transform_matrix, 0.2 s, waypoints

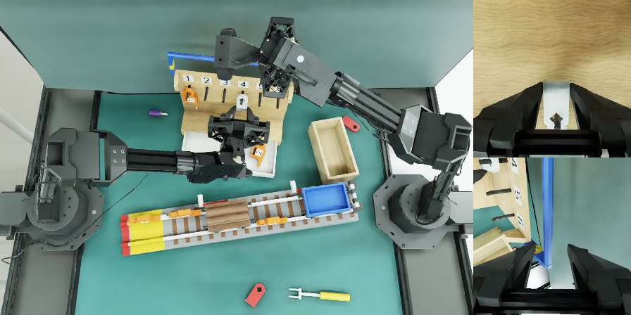R 263 -72 342, 51 -6 -86, 86 -10 51, 34. L 242 -3 152, 88 -10 -46, 11 99 0, 27. Camera -198 26 1035, 33 -2 -94, -1 -100 1
right matrix: 0.113 0.856 0.505 0.263 0.994 -0.096 -0.061 -0.072 -0.004 0.509 -0.861 0.342; gripper: 0.034
left matrix: -0.461 0.112 0.880 0.242 0.050 0.994 -0.101 -0.003 -0.886 -0.003 -0.464 0.152; gripper: 0.027

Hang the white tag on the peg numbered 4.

right matrix: 0.115 0.855 0.505 0.263 0.993 -0.097 -0.062 -0.073 -0.004 0.509 -0.861 0.342
left matrix: -0.458 0.108 0.882 0.245 0.047 0.994 -0.098 -0.003 -0.888 -0.004 -0.460 0.152; gripper: 0.000
